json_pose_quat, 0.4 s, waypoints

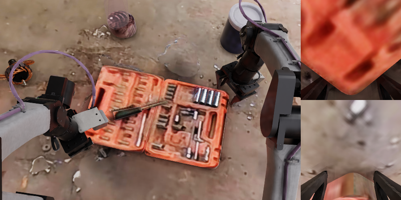R 434 -176 14, -16 21 -96, -76 -65 -1, 61. L 231 227 14, 14 -15 -98, -77 -63 -1, 60. Camera -17 -6 792, 45 7 -89, 14 -99 0
{"right": {"position": [0.434, -0.176, 0.014], "rotation": [0.061, -0.899, 0.417, 0.118], "gripper": 0.061}, "left": {"position": [0.231, 0.227, 0.014], "rotation": [0.037, 0.899, -0.427, 0.093], "gripper": 0.060}}

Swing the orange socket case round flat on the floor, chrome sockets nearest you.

{"right": {"position": [0.391, -0.165, 0.009], "rotation": [0.025, -0.891, 0.411, 0.193], "gripper": 0.060}, "left": {"position": [0.267, 0.217, 0.024], "rotation": [0.026, 0.893, -0.422, 0.153]}}
